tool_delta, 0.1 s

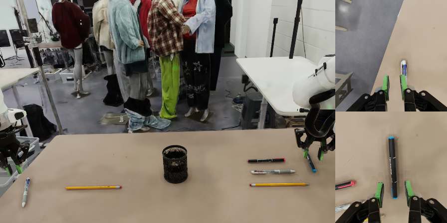R 470 517 682, -1 100 0, 96 1 -28, 36. L -542 494 643, 0 100 0, 93 0 37, 19. Camera 555, -3 43 90, 100 6 0

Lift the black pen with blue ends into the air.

R500500511500500500501 L484507500500500500518
